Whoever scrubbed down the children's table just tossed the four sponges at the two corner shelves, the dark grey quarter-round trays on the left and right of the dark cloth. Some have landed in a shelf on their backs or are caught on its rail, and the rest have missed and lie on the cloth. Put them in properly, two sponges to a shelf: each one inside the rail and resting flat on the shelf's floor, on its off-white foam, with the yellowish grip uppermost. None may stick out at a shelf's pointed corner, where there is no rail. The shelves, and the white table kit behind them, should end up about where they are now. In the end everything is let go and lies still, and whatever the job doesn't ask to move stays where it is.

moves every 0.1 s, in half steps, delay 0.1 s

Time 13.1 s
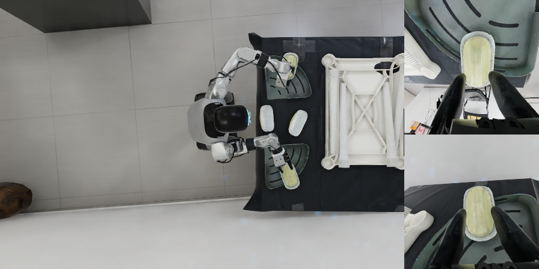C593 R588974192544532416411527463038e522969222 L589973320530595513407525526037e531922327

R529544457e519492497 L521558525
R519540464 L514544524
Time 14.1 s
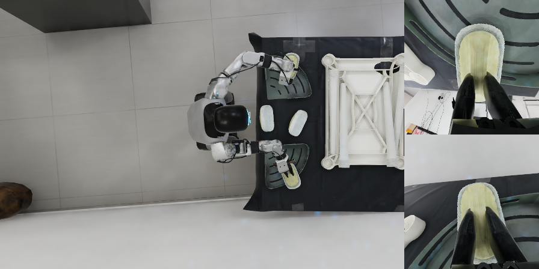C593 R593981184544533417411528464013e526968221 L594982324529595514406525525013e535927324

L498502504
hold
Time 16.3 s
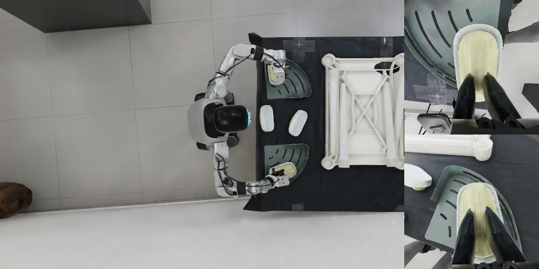C593 R584976190570565530531510405013e508945176 L576975319509598484401508492012e525922331

R505488485 L499502503
R503488483
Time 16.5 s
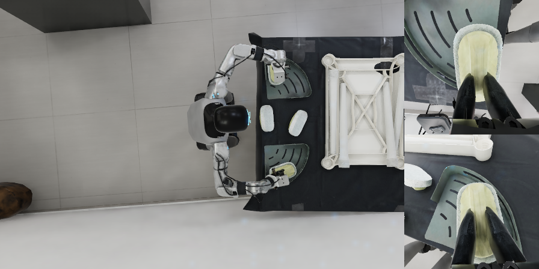C593 R584976190570565530531510405013e508945176 L576975318509598484401508492012e525921331

R505490485
R503492491
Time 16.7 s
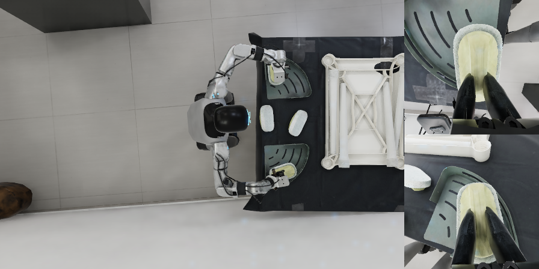C593 R585976189570565529530510405012e508945176 L576975318509598484401507493012e525921331

R502496496
hold
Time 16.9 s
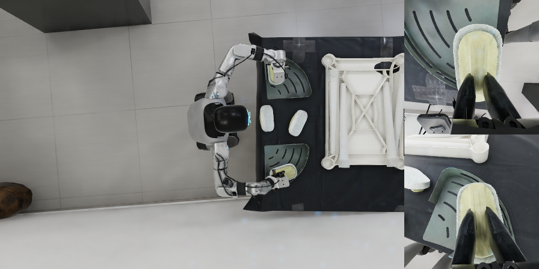C593 R585975188571564528529509405012e508945176 L576976319509598484401507493012e525921331

hold
hold
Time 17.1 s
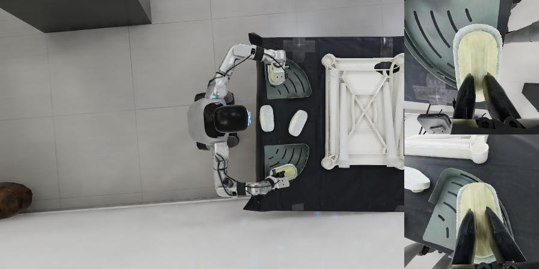C593 R585975188571564528529509405012e508945176 L576975319509598484401508492012e526921331

R496506493493496504490 L505506504509500513490
R494512487488492508490 L509512506516498528490
R493522490491494508490 L506520513515498523490
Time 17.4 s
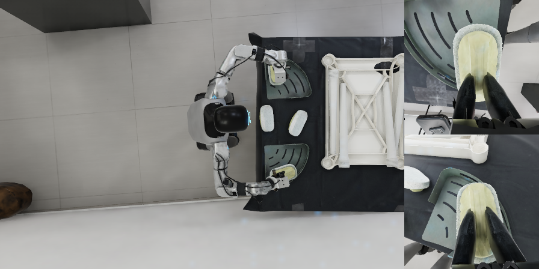C593 R585975187570566527530507405012e508944176 L577976317505599485400504493012e528922330

R495528496496498505490 L497524521512496514490
R498540501 L493536514506498506490
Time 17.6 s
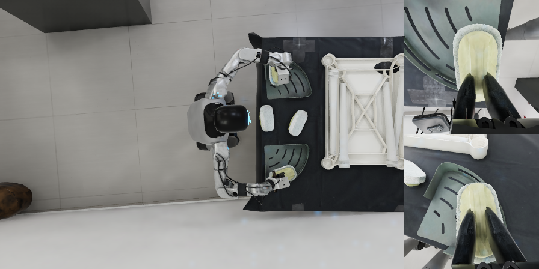C593 R584977186568568527532505405012e509943175 L578977318499599488400498492012e532923327

R498554501 L496552505
R498552501 L498548504
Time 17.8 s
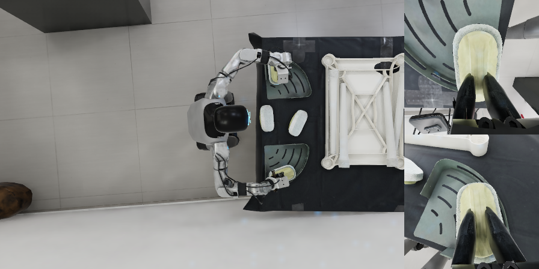C593 R584980186568568526531505405012e508945176 L577980319497599489400496492012e532924326

R499540503 L499538506
R499524503 L499524506
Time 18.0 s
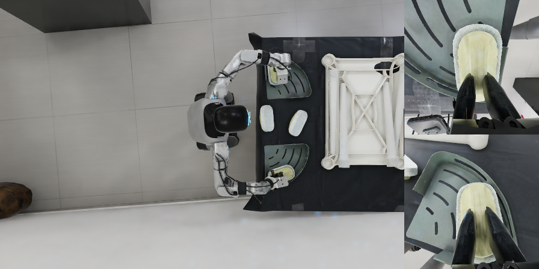C593 R584984186568568526531505405012e508946177 L577984319497599489400496491012e533926326

R501514504 L498516504
R501506504501498502528 L498508504503502501528e502492499
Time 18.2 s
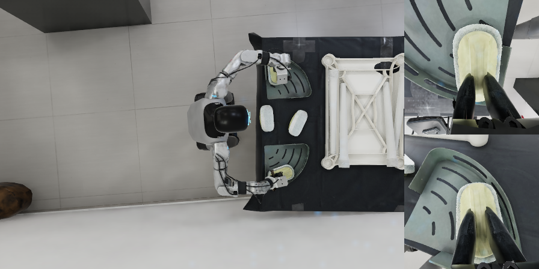C593 R584986185568568526531505405012e508947177 L577986319497599489400496491012e533927325

R499504506501498502528 L495506503503502501528e502492499
R498500504501500502520 L493502500501500502520
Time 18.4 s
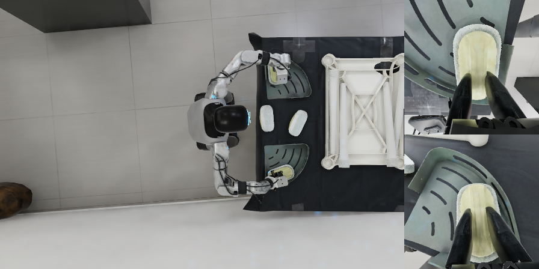C593 R584986186568568526532505405028e508947177 L578986320498600491400497492027e533927325

R496498501 L493498500
R490484499 L497482499
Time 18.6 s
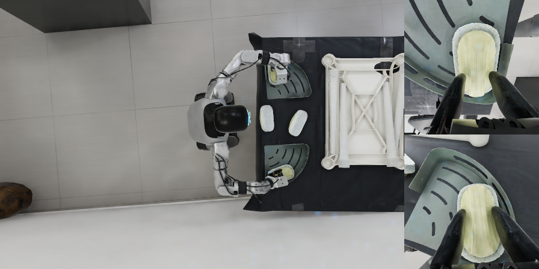C593 R584986186568568526532505405039e508947177 L577986320498600491400497492038e533926326

R486472497 L499470503
R482456498 L501454502
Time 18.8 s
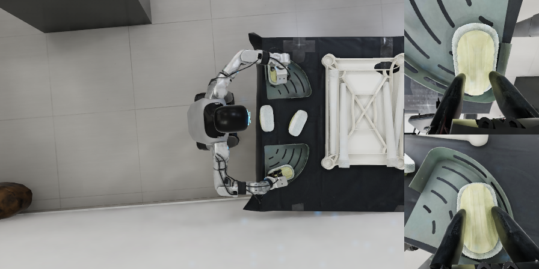C593 R583985185568569526532504405039e507946177 L577984320498600491400497492038e533925326

R481448496 L500446500
R477438501496506498516 L491448472491502494517
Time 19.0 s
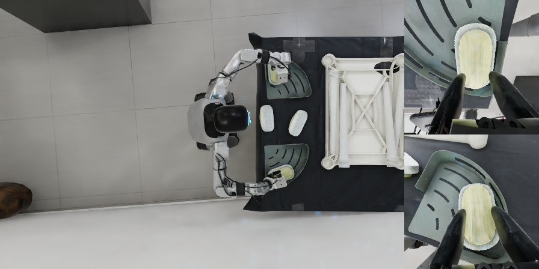C593 R581981184568569526532504405039e506944176 L577980321498600491400497491038e532923327

R474432505492514496516 L481454446482504488517
R466440510488522496531 L468466408476506482509
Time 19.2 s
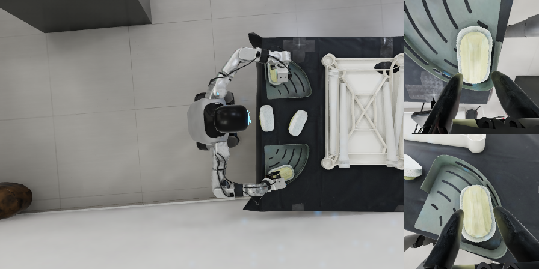C593 R579976184569569522529502404050e504943175 L576975319500599489400499491050e530921328

R456452510485528495524 L462478384473506482500
R461472509486522497512 L454488372473506482500
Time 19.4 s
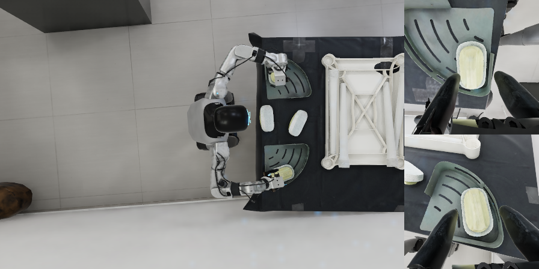C593 R577970185572568514522497402071e502944175 L574972312506598482400505492055e526919330

R470486505488516500500 L454492372475506480500
R485496503494508502500 L454496375476504482500
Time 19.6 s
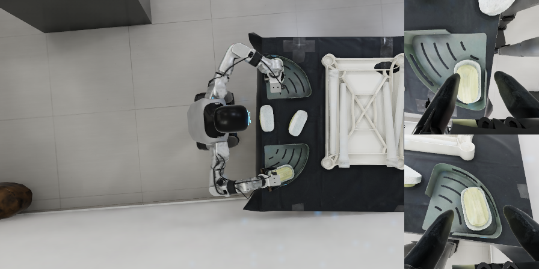C593 R574968185574567506515493401077e501946177 L570971301512596475401511493055e524918332

R491504504 L452498376478504481500
R494506502e488486493 L453504378478504481500
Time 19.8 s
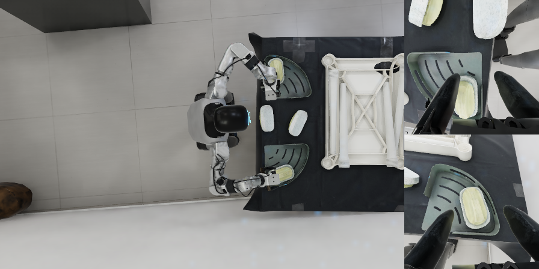C593 R573967185574567503512491401077e501947177 L567971290518593468402517494055e524919332

R495508503e487482492 L453506380479504483500
R496506505 L460512395479502483500
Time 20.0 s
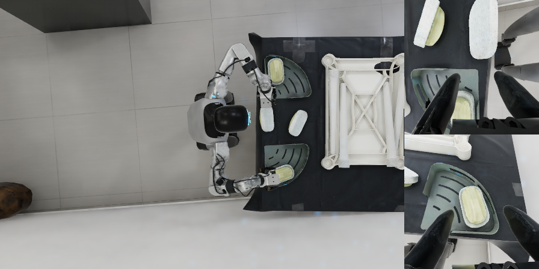C593 R573967185574567502512490401077e500946177 L563971278523589461403523494055e526921331

R499506506 L466516408482502483500
R498504501 L479518435486500485500
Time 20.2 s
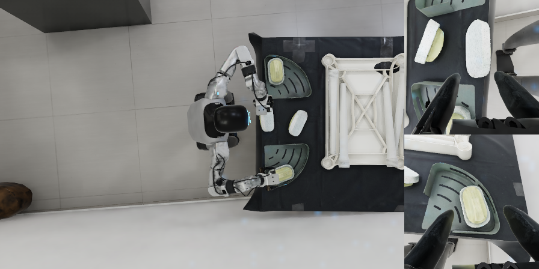C593 R573967185574567503512491401077e500945176 L560972269528585454404528493055e529926329

R497504499 L489518457490500488500
R497504499 L493514483496500493500
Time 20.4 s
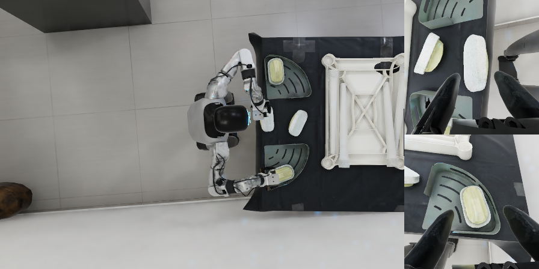C593 R573967186574568503512491401077e500945176 L559973263532581450406532491055e531930327

L495508492
L496504498
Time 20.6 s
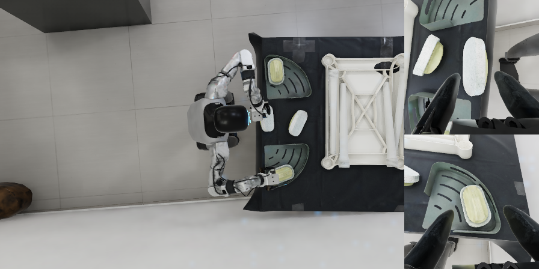C593 R572968186573568504513492401077e499945176 L559974262533580450406532490055e531932326

L495504496
L495504496
